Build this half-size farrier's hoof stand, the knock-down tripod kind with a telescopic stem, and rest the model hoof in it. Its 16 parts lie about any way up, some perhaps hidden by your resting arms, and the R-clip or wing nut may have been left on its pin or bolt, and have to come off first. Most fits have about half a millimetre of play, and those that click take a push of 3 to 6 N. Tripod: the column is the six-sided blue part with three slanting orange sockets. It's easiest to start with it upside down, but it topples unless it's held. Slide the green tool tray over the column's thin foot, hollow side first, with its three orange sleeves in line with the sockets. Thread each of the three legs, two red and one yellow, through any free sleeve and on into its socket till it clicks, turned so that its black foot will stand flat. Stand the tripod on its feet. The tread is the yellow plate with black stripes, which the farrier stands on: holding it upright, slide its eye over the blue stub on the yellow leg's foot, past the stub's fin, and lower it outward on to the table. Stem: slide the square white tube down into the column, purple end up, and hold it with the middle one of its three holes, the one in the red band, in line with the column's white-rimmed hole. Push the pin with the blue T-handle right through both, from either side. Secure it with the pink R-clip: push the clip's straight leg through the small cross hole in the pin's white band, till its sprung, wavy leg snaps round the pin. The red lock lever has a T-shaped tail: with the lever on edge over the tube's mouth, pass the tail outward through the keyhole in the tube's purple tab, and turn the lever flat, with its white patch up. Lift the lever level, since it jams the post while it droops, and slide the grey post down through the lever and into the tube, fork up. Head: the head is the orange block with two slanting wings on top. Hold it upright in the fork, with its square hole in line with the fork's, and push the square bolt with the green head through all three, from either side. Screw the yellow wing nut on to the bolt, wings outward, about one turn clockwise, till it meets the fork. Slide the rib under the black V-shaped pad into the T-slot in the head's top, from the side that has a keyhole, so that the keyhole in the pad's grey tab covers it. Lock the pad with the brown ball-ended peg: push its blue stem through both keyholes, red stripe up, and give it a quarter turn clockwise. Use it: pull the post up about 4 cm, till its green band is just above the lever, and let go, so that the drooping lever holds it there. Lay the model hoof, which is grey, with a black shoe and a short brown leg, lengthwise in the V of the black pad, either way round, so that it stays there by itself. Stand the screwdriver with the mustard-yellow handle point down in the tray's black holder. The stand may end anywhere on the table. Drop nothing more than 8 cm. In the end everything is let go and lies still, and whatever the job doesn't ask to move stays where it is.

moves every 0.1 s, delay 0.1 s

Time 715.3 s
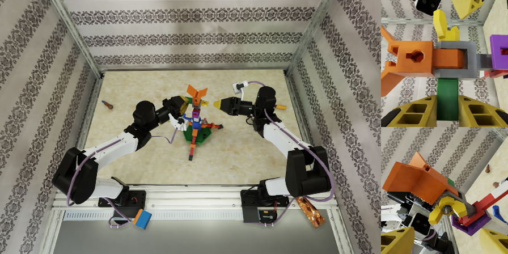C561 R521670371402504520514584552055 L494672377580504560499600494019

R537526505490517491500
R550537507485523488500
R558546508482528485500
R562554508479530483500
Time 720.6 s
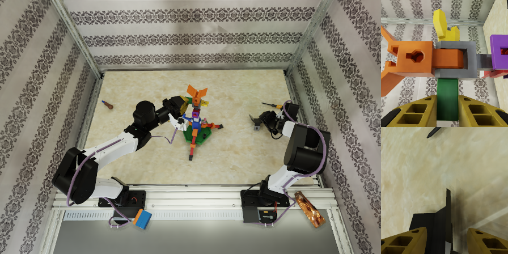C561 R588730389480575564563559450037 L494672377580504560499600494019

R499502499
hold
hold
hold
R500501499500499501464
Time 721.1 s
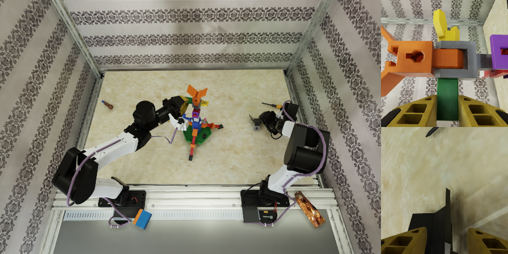C561 R588730389480575563563559450037 L494672377580504560499600494019

R500501499501499501464
R500501499500499501486
hold
R499501498
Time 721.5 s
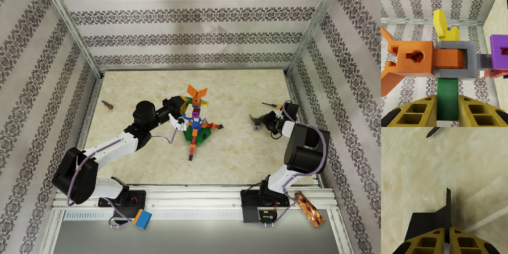C561 R588730389480575563563559450005 L494672377580504560499600494019

R498501498
R498493498
R498486498
R499478498500500500497
R500471498
R500472499
R500478500
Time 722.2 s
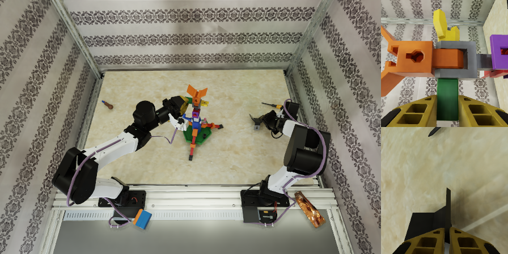C561 R588727389480575563563559450005 L494672377580504560499600494019

R500486498
R500490497
R500489498
R500488499
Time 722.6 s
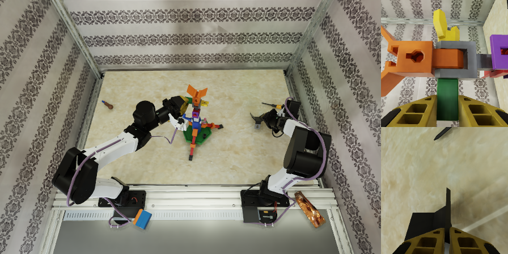C561 R588726388480575563563559450005 L494672377580504560499600494019

R500488500
R501491501
R501496501
hold
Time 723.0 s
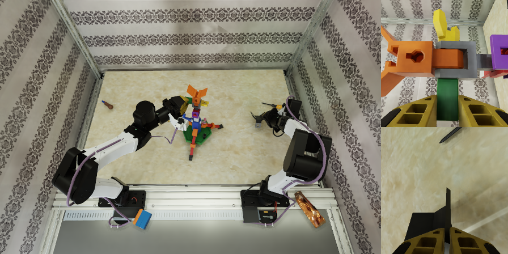C561 R588723388480574564563559450005 L494672377580504560499600494019

hold
hold
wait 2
R498495503500500501497
R495491505
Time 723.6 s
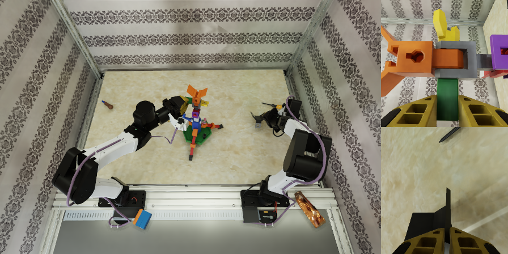C561 R588723388480575563563559450005 L494672377580504560499600494019

R488477510500502503497
R480467512500504505497
R470453512500506507497
R466444511500508508497
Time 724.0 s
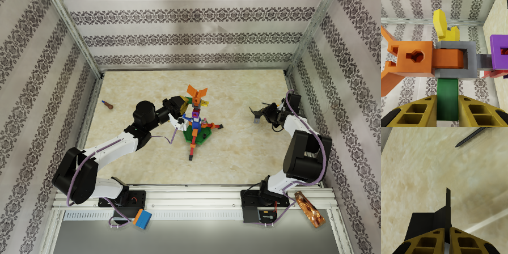C561 R584715392478573565562562451005 L494672377580504560499600494019

R465442504499510509497
R465443499498511510497
R466446491496512511497
R467447487496512512497
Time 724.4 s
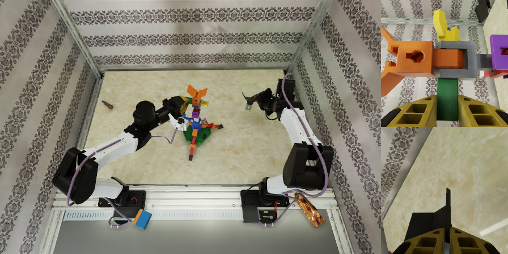C561 R570693396474568569554569453005 L494672377580504560499600494019

R469446481496512512497
R470446476496512512497
R469454468497511509497
R468462462499511505497
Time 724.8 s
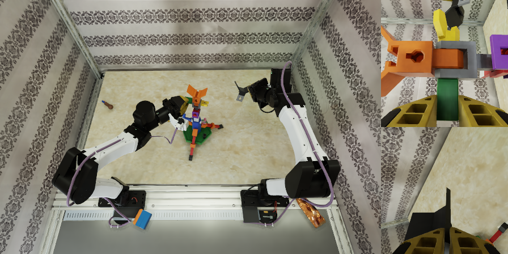C561 R558672392470563571543576451005 L494672377580504560499600494019

R470479453502510497497
R473488449505511491497
R484494448511512487497
R495503448514514484497
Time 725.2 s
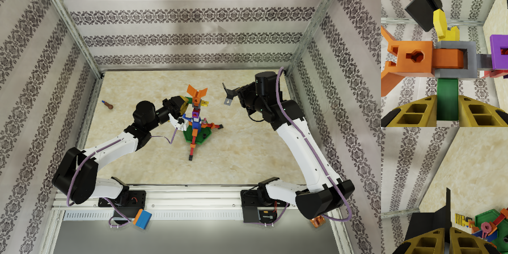C561 R542660375469558575544579457005 L494672377580504560499600494019

R510506453517516485497
R517501457521517487497
R527495462524519491497
R531491464527519495497
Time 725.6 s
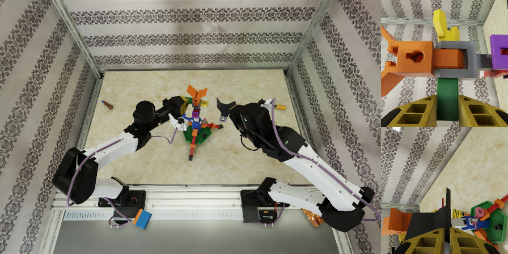C561 R536659355475547585552580471005 L494672377580504560499600494019

R535489471526519499497
R535487476526519501497
R524481489521519500497
R510477497516517498497
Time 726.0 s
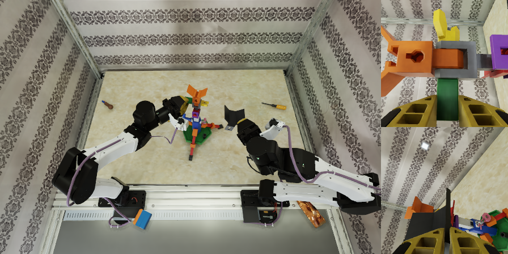C561 R542653341477524594548587490005 L494672377580504560499600494019

R488475508509515493497
R469470515504512491497
R453473521500509490497
R448483526497508488497
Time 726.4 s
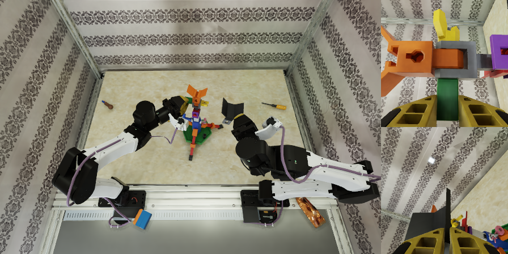C561 R535644343487517598550586491005 L494672377580504560499600494019

R446494530496506487497
R444501531494503487497
R450517529494502488497
R457526528494501489497
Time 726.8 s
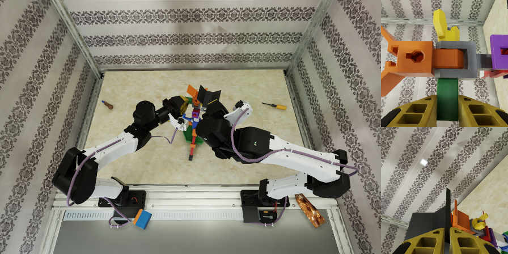C561 R516640353494523597557581484005 L494672377580504560499600494019

R471531520495501490497
R480527514497501493497
R488515508500501496497
R494508505
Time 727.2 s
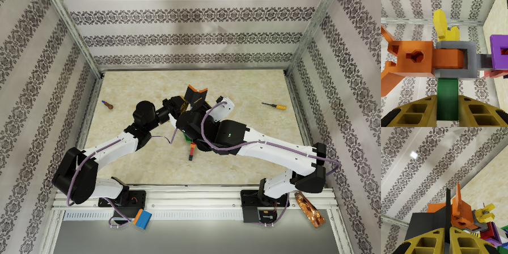C561 R507647358496529596563575480005 L494672377580504560499600494019

R496507505501501498497
R496508505501502497497
R497509505501502496497
R497509504501502496497
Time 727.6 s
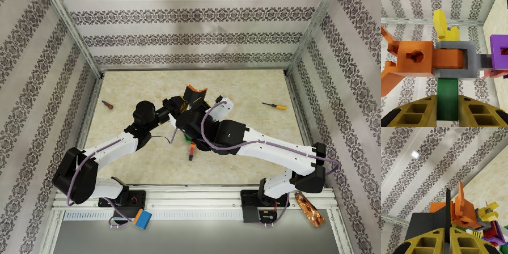C561 R507647358496529596562576480005 L494672377580504560499600494019

R498508504501502496497
R499508503501502496497
R501506502501502497497
R502502501
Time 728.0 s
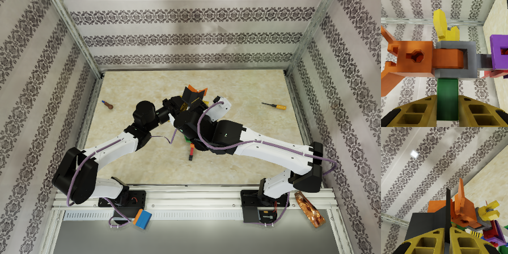C561 R505649359496529596564574480005 L494672377580504560499600494019

R503499501
R502499500
hold
hold
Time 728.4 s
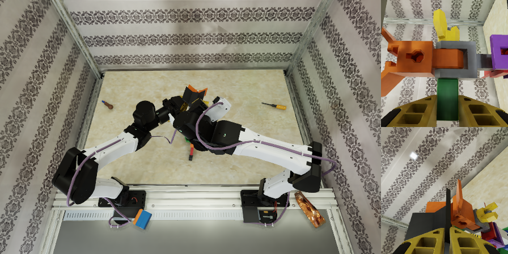C561 R506649360498528596564574480005 L494672377580504560499600494019

hold
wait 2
R500501500
R500502500 L500500501
R501505501
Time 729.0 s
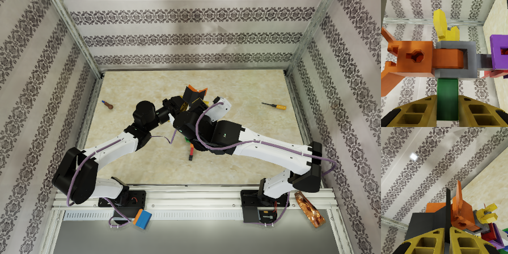C561 R506649360498528596565574480005 L494672377580504560499600494019

R501506502
R502506503499500500497
R502502504
R502501503
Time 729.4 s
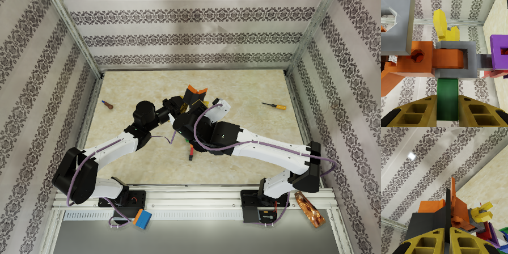C561 R506652360500529596566572479005 L494672377580504560499600494019

R501502503
R500501502
hold
hold
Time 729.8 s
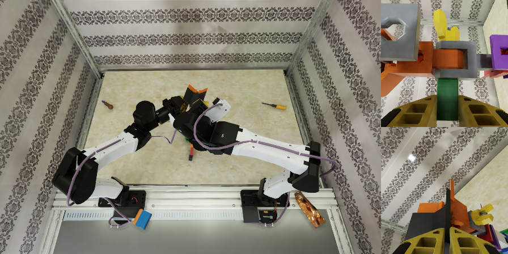C561 R506652361500528596565573478005 L494672377580504560499600494019

hold
hold
hold
hold
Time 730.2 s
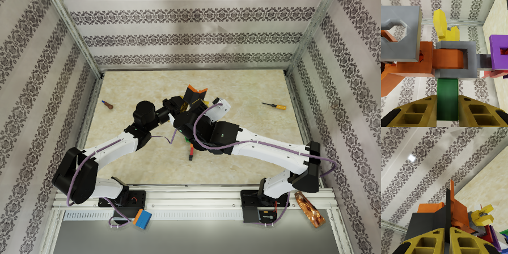C561 R506652361501528596565573479005 L494672377580504560499600494019

hold
hold
hold
hold
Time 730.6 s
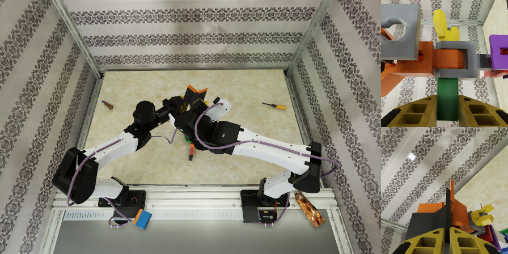C561 R507652361499529596565573479005 L494672377580504560499600494019

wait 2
R501500500
hold
R501500502
R501500503
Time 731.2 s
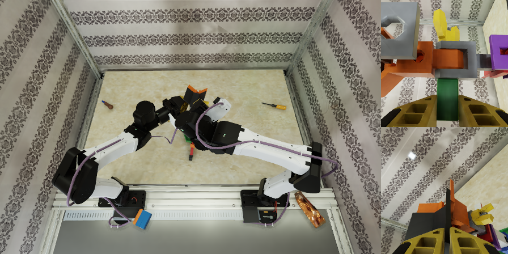C561 R507652361499529596565573479005 L494672377580504560499600494019

R501501504
R500501505
R501501506
R500501506
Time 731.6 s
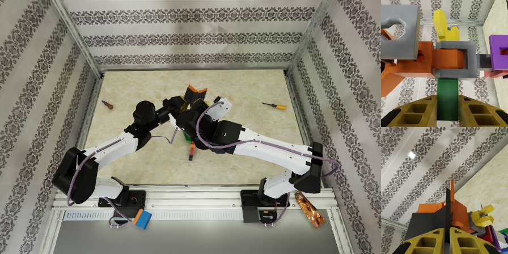C561 R507652362498529596565573479005 L494672377580504560499600494019

R500501506
R500502506
R500502506
R500502506
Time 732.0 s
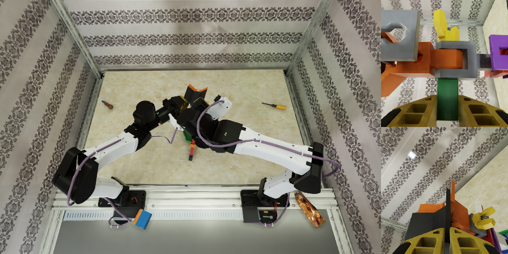C561 R507652363498529596565573479005 L494672378580504560499600494019

R500502505
R499502504
R499501502
R499501502
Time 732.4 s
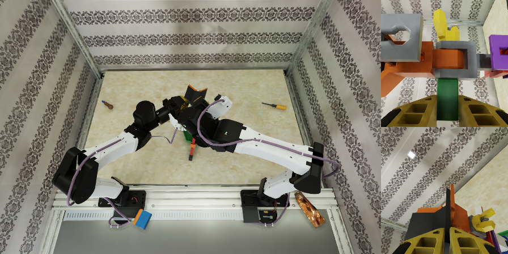C561 R507652364498530596565573479005 L494672378580504560499600494019

R499501502
R499501502
R499501502
hold
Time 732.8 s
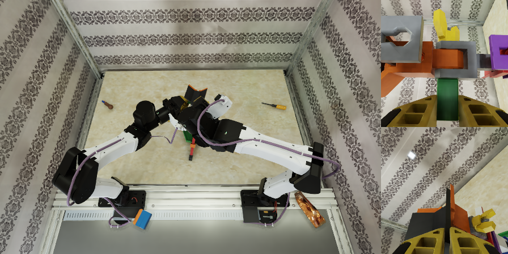C561 R507652364498529596565573479005 L494672378580504560499600494019

hold
hold
hold
hold
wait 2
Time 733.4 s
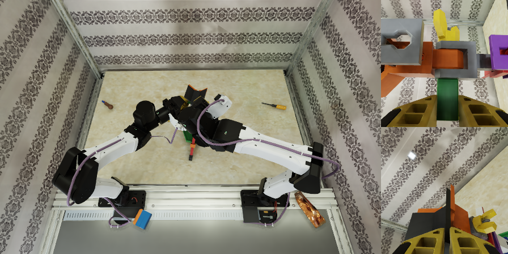C561 R507652364498529596565573479005 L494672378580504560499600494019

hold
hold
hold
R500500501
R500500502
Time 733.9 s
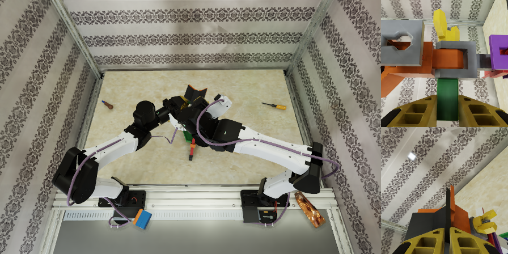C561 R507653364499529596565573479005 L494672378580504560499600494019

R501500504
R501500505
R501499505
R500499504
R500500504
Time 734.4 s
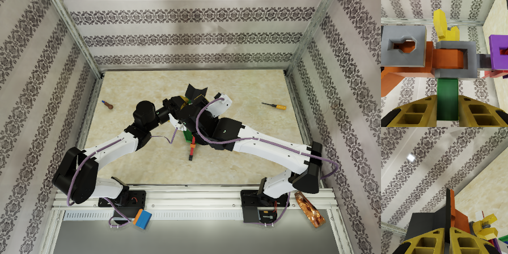C561 R508653366500529596565573478005 L494672378580504560499600494019

R500500505
R500500504
R500500503
hold
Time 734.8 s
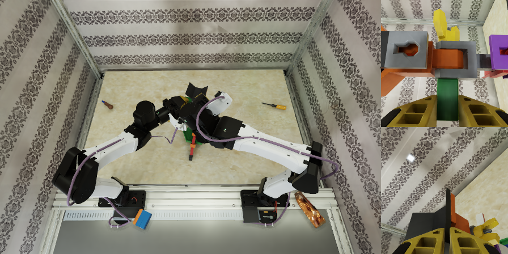C561 R508653368500529596565573478005 L494672378580504560499600494019

hold
hold
hold
R499500500499498500532
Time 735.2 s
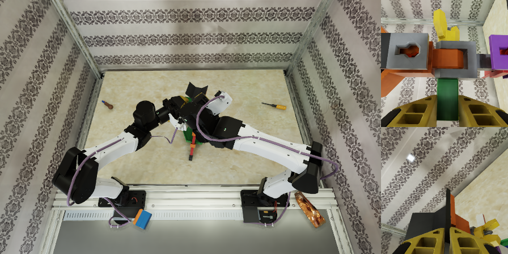C561 R508653368500528596565573478005 L494672378580504560499600494019

R499499500499498500532
R500499499499499501521
R501498499
R501498499
